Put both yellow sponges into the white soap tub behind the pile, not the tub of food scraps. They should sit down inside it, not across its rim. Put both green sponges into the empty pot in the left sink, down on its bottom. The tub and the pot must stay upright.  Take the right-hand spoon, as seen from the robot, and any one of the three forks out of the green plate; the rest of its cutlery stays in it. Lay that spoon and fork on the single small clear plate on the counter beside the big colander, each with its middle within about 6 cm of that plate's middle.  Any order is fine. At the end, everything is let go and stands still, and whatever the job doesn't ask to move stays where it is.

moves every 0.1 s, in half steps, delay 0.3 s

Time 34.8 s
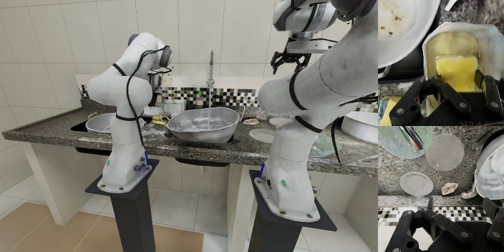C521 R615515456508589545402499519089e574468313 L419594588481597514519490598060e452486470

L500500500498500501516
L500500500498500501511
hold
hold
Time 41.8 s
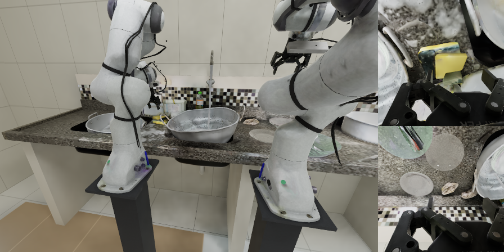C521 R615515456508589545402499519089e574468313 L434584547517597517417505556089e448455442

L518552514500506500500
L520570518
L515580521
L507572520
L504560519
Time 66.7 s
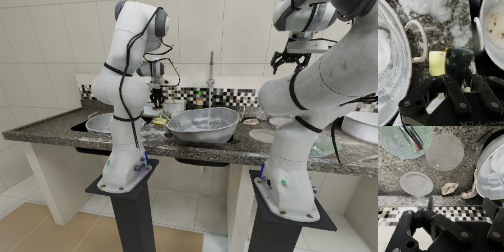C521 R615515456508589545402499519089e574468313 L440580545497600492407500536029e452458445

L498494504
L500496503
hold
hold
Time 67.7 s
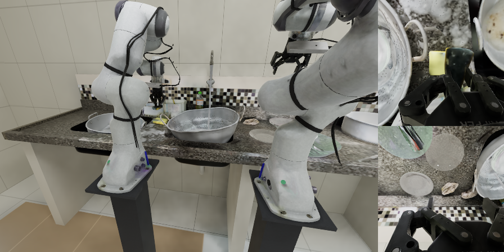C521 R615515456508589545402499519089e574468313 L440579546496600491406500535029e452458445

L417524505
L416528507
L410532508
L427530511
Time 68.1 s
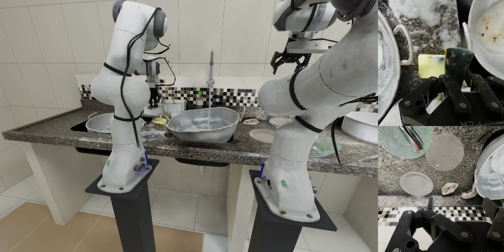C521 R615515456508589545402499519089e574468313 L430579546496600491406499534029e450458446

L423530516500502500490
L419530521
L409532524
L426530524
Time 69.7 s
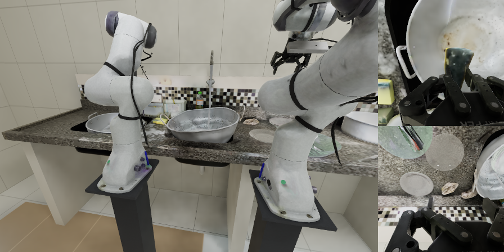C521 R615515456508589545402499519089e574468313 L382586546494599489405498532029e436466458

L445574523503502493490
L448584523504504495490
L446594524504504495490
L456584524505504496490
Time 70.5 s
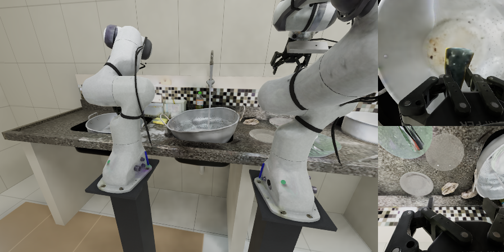C521 R615515456508589545402499519089e574468313 L365601547494599487405499532029e427478467

L467598519506504495490
L467602519506502495490
L467610519506502495490
L471594518506502495490
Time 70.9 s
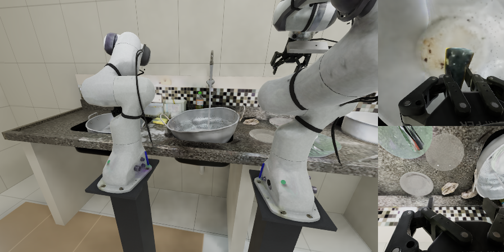C521 R615515456508589545402499519089e574468313 L361612547494599487405499532029e424486471

L471600518506502495490
L468604518506502495490
L468610518506502495490
L472598516506502495490
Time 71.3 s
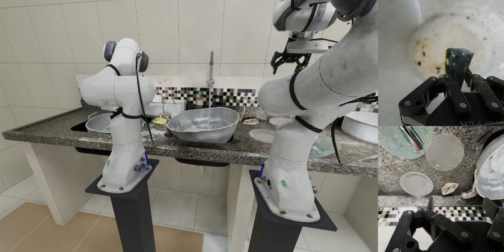C521 R615515456508589545402499519089e574468313 L357623547494599487405499532029e420494474

L475594516506502495490
L480586517508502494490
L485580516508502494490
L488574514508502494490
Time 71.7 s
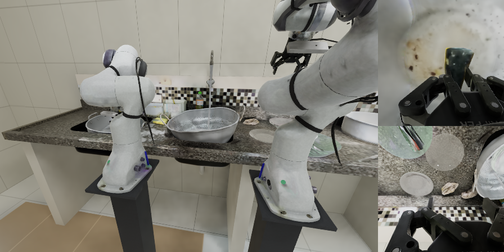C521 R615515456508589545402499519089e574468313 L354634548494599487405499532029e417503476

L489562513506502495490
L491556511506502495490
L495550511508502494490
L497550510508502494490
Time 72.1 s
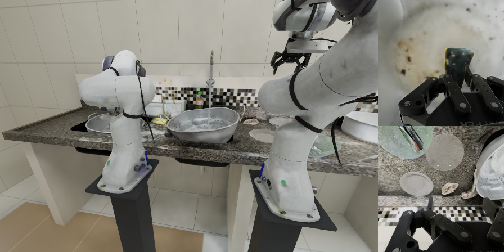C521 R615515456508589545402499519089e574468313 L352641548494599487405499533029e414510477

L496550508507500493490
L495550506505500494490
L495550506506500495490
L496546505506500495490
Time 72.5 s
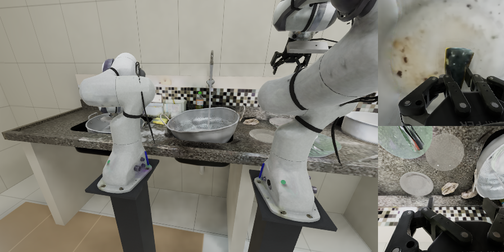C521 R615515456508589545402499519089e574468313 L351645549494599487406499533028e413513477

L499540506505500494490
L499534506508500494490
L499530506508500494490
L500530503507500493490
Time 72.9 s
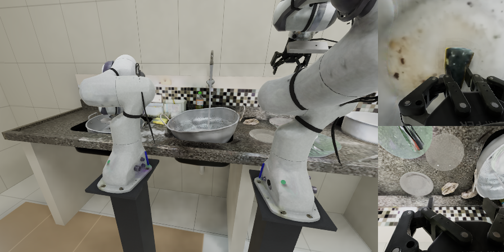C521 R615515456508589545402499519089e574468313 L351648549494599487406499533028e413515477

L500530503505500494490
L497526502505500496490
L497520502
L500512503
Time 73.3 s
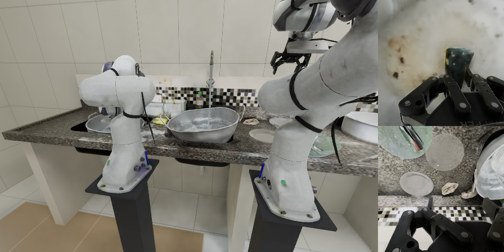C521 R615515456508589545402499519089e574468313 L351649549495599488406499533028e412517477

L502502503
L502496503
L501494502
L502496499
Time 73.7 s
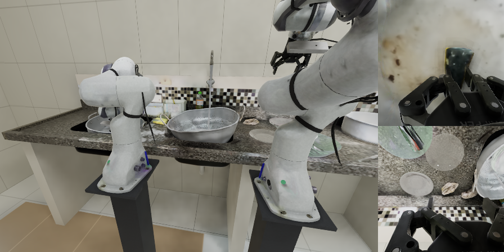C521 R615515456508589545402499519089e574468313 L350652549496599490406500533028e411519477

L502498496
L502498496
L502498496
L502498496
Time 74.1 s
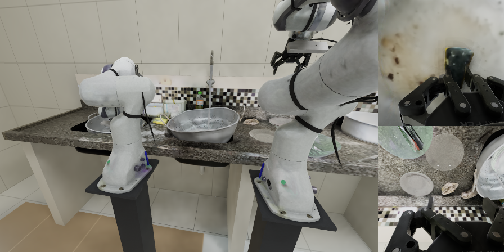C521 R615515456508589545402499519089e574468313 L351652550496599490406500533028e411519477

L502498496
L502498496
L502498496
L502498496
L502498496
L500498497
L500496497
L500496497
L500496497
L500496497500500500532
L500496497500500500532
L499496496500500500532
L499496496500500500524
L500498497500500500511
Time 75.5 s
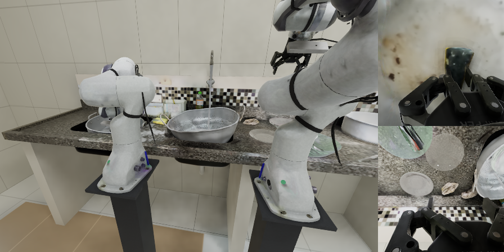C521 R615515456508589545402499519089e574468313 L351652550496599490406500533033e411519477

hold
hold
hold
hold
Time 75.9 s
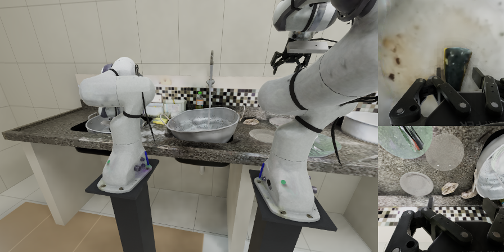C521 R615515456508589545402499519089e574468313 L351652550496599490406500533060e411519477

hold
hold
hold
hold
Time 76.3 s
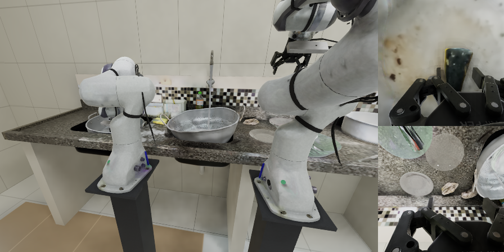C521 R615515456508589545402499519089e574468313 L351652550496599490406500533060e411518477

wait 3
L516454501
L534410500
L552368497
L562340490
L566332482
L566334472494498499500
L568342468494498499500
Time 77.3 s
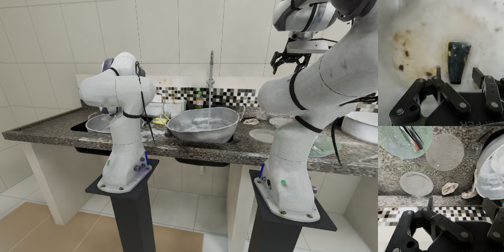C521 R615515456508589545402499519089e574468313 L354641552496600492406499534060e414509477

L567348469493496500500
L579364473494496502500
L588374476494498502500
L582406480497514502500
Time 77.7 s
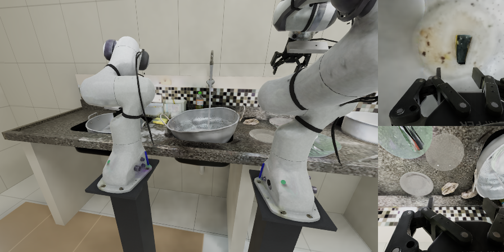C521 R615515456508589545402499519089e574468313 L365617552497600492406500535060e422489472

L572432483498530501500
L558456485500542503528
L551468488501550502528
L553474494503554500527
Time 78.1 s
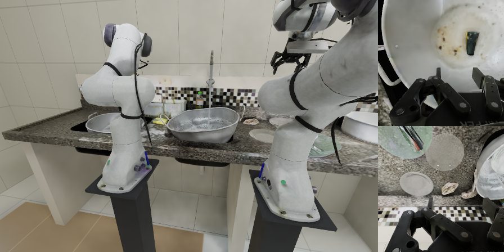C521 R615515456508589545402499519089e574468313 L378599551498600492408501540060e429474464

L558476498503554500514
L562478500504556502500
L566478502506556501500
L568480502506556501500
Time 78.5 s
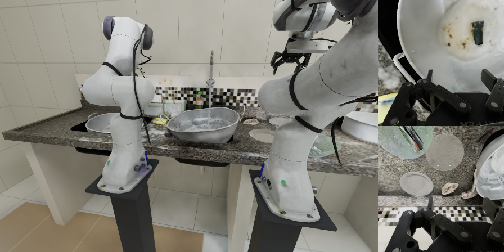C521 R615515456508589545402499519089e574468313 L389594549497600493421502561088e432468459

L568482502506554501500
L567482504506554501500
L567482504506554501500
L565482505506556501500
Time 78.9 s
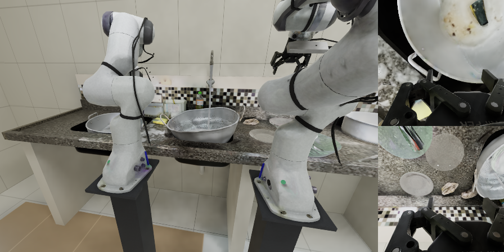C521 R615515456508589545402499519089e574468313 L401593548497600496442502582088e434464455

L565480505506556501500
L565480505506554501500
L566480506506554501500
L565482508506554501500
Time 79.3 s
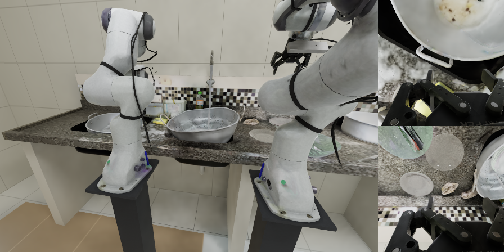C521 R615515456508589545402499519089e574468313 L413592547498600498468501595088e436461452

L565482508506554501500
L541484510507538503500
L534484510507534503500
L530484511506532501500
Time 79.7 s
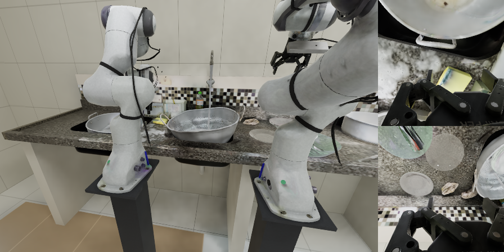C521 R615515456508589545402499519089e574468313 L425591547500600501497499600088e437458449

L533486511504532502500
L521486512504522502500
L515486514504520502500
L511486515504518502500
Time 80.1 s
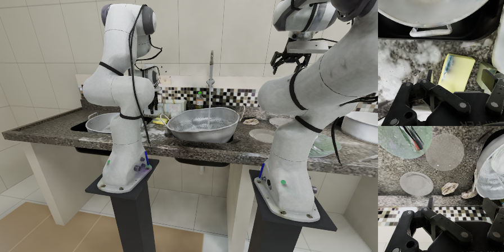C521 R615515456508589545402499519089e574468313 L434590546501600502516498599088e438457448

L509486513504516502500
L509488513504514502500
L508488514504514502500
L508488514504514502500
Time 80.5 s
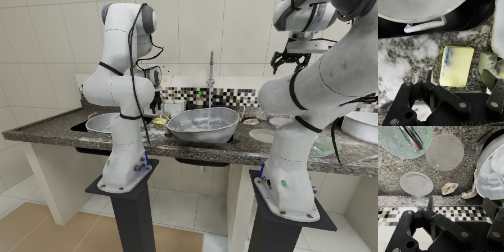C521 R615515456508589545402499519089e574468313 L438590546502600503527497596088e439457447

L508486514504514502500
L503486515504510502500
L496488515504506502500
L491488514
